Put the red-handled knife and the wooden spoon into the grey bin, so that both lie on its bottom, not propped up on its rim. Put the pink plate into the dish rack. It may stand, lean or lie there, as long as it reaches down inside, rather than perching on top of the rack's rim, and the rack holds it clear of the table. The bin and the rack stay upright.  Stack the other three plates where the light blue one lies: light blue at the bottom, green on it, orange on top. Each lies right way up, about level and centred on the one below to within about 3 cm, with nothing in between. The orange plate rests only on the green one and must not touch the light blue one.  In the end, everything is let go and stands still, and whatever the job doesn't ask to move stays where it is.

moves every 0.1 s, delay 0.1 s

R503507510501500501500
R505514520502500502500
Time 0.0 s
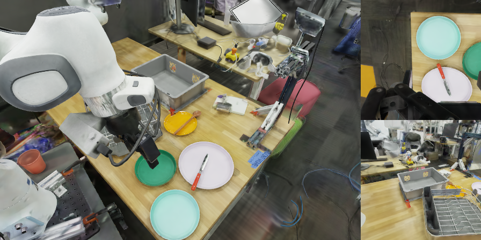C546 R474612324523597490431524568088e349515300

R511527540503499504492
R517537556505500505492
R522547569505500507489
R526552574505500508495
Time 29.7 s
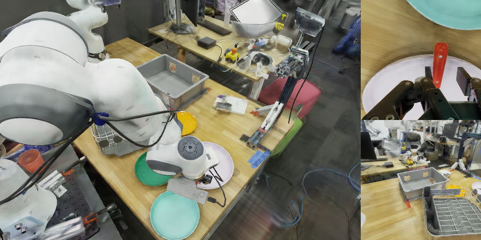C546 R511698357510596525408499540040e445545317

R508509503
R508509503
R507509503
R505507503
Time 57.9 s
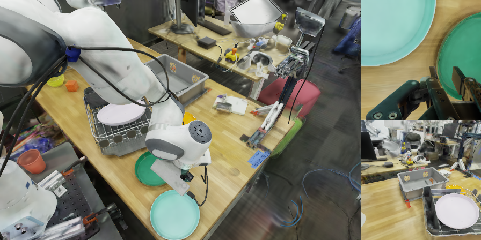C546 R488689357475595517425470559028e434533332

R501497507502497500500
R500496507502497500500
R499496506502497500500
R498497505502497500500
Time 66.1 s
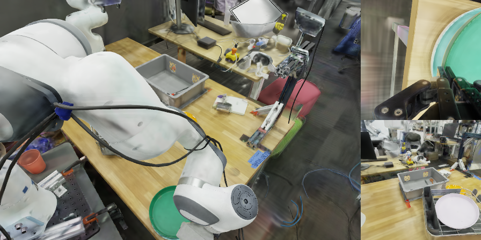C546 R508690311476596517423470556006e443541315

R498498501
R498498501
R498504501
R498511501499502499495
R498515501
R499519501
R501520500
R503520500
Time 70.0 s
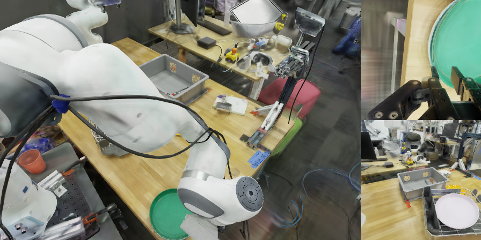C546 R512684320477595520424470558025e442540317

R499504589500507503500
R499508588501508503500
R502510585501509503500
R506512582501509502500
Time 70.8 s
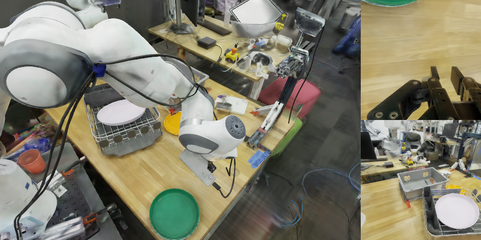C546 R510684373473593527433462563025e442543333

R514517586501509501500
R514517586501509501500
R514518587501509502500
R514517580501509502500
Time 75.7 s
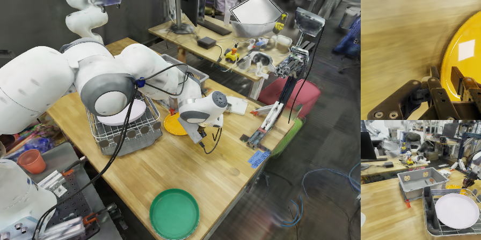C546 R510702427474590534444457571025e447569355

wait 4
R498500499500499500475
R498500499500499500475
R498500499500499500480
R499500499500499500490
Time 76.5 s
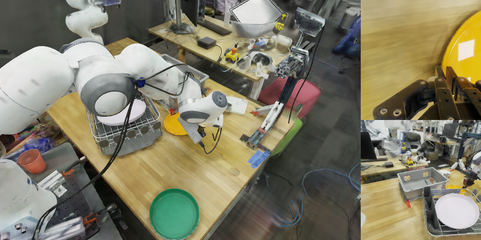C546 R510702427474590534444457571003e447569355

R499500498
R499500498
R499500498
R499500498
R499500498
R499500498
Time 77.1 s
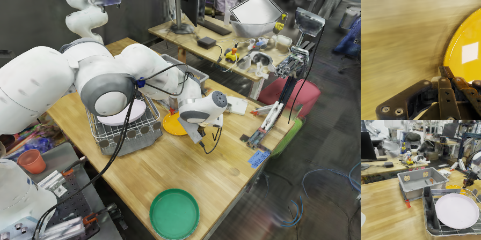C546 R510702427474590534444457571003e447569354

R499500498
R504500490
R509499483
R515498474
R519496469
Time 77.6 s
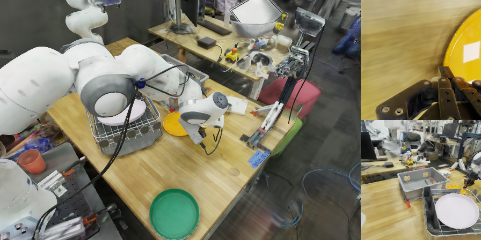C546 R512702424474590534444457571003e448569353

R517485460
R515475454
R508455448
R500500500500500500500
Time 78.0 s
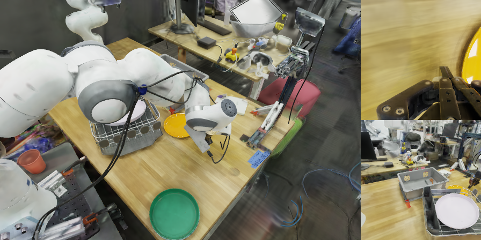C546 R518699411475590535444457571000e450568348

R500500500
R496510511
R499508508
R504504505
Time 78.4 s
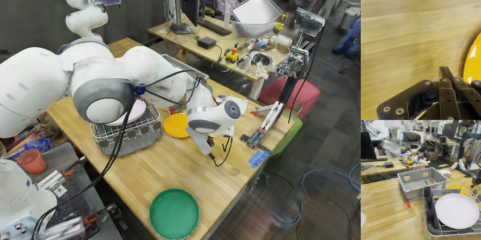C546 R517699410473590535444456570000e450565346

R506502505
R506501505
R506501505
R502498515499501498514
R496494524499501499511
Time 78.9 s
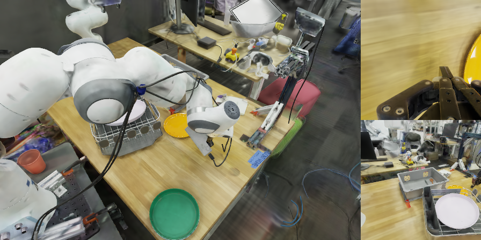C546 R517699411474590535443457570004e450566347

R490494533498501499518
R485494538497502500509
R487501530497503500508
R490508520498503500500
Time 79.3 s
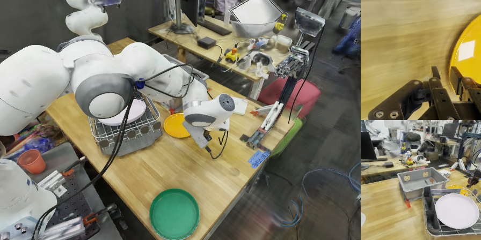C546 R513698421474591534442458570022e448566351

R495513510498503500500
R497517503499503501500
R499516501
R500513503
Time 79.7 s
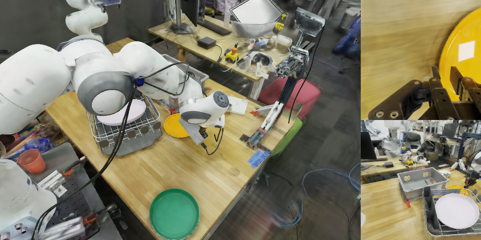C546 R510701423474591533442458570022e448567353

R502509504
R502506505
R502504505
R502504505
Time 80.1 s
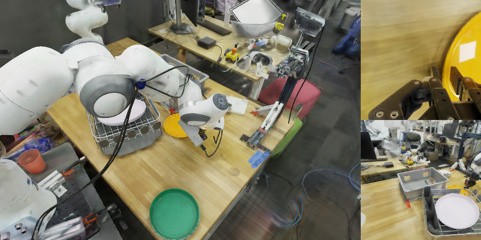C546 R510703423474591533443458570022e448569353

R502504504
R502504504
R501504504
R501504503
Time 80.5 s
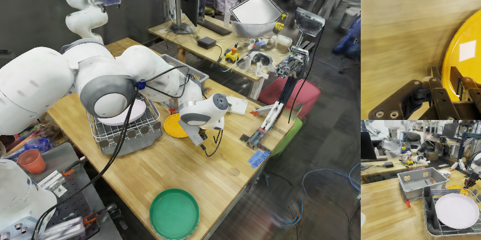C546 R511703424474591533444458571022e448569353

R500504501
R499504500
R499504500
R499504500
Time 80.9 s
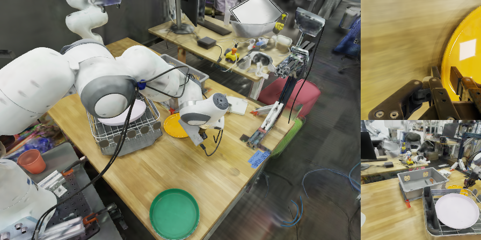C546 R511703424475591533444458572022e448569354

R499504500
R499504500
R499504500
R499504500
R499504500
R499504500499499500493
R499503500499499500493
R499503499499500500493
R499502499
R499501498
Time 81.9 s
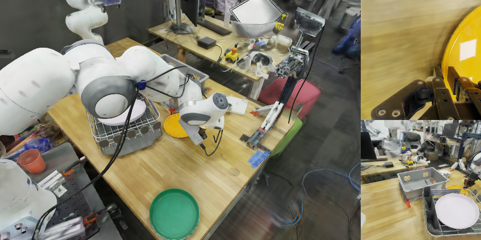C546 R511703425475591533444458572015e448570354

R499501498
R499501498
R499501498
R499501498500499500485
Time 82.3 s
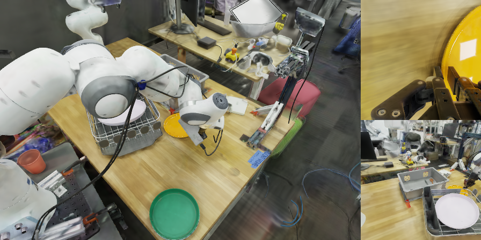C546 R511703425475591533444458572015e448570354

R499501498500499500485
R499501498500499500489
R500501497500499500491
R500501497500499500491
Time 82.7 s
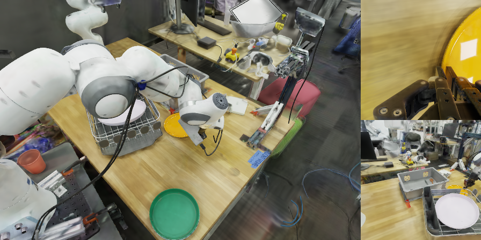C546 R511703425474591533444458572009e448570354

R500501497500499500491
R500501498
R500501498
R500501498
R500501498
R500501498
R500501498
R500501498
R500501498
R500501498
R500501498
R500501498
R500501498
R500501498
R500501498
R500501498
R500501498
R500500498
R503499499500500499491
R506497500
R508493499
R510490498501500501491
R512482494503499502491
R514474491504498503491
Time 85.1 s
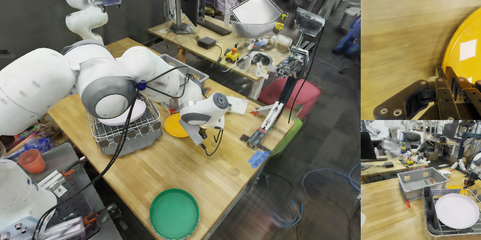C546 R512703424475591533444458571009e448570353

R516463482505498505491
R518453475506497506491
R518443466507496506492
R518435459508496507493
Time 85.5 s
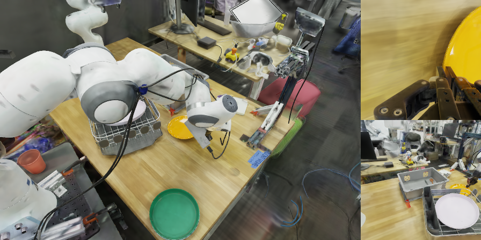C546 R518698416471589535444454569007e450569348

R514432453508496507493
R510432450508496507495
R503438446508496506500
R496444443508496506500
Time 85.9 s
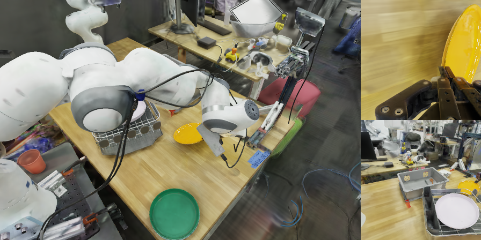C546 R525685399465585538445448565004e452565338

R488452440508496505500
R481457437507496505496
R475462435507496505496
R471465434506497504496
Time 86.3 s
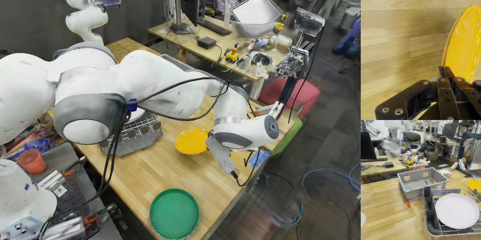C546 R525679379460582542445442561004e452560328

R468467432506497504496
R467469432506497504496
R466469432506497504496
R468470433506497503496
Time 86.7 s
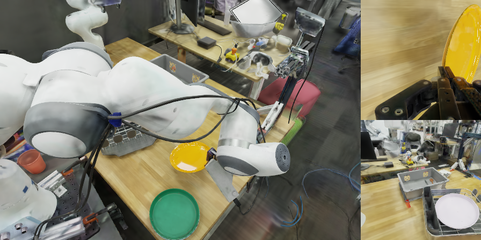C546 R520677356456578544446438557004e451555317

R469474436505498503496
R470477438505498502496
R471482441505498502496
R472485444505498501496
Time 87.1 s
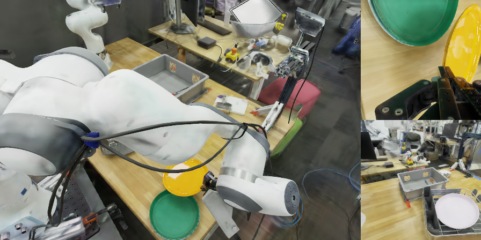C546 R514677333454576545447435555004e450553309

R473489448504498501496
R475493451504499501496
R480493462503499501496
R485494473504499500496
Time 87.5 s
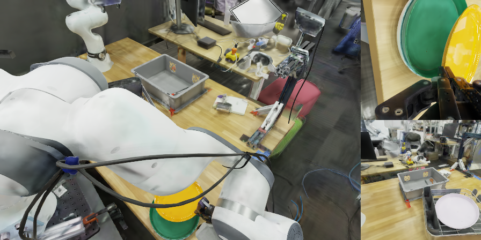C546 R508680314453576545447435554004e449553302

R491490488504499500496
R495487500503499500496
R498484506503499500496
R499482508
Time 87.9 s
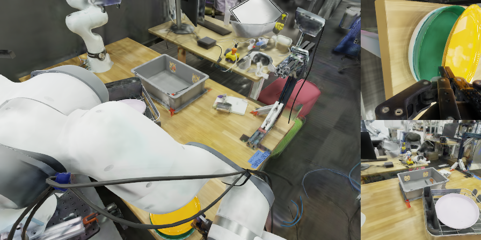C546 R506682309452575545447434554004e448554300

R500482508
R500482508
R500482507
R501484506
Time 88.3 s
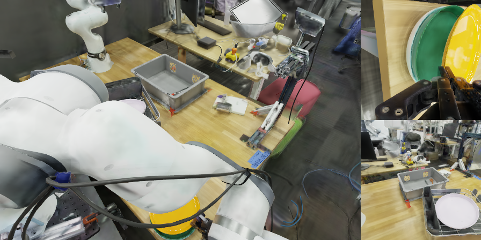C546 R506681310452574546447433552004e448554300

R501488504
R499494502
R498499502
R497502502
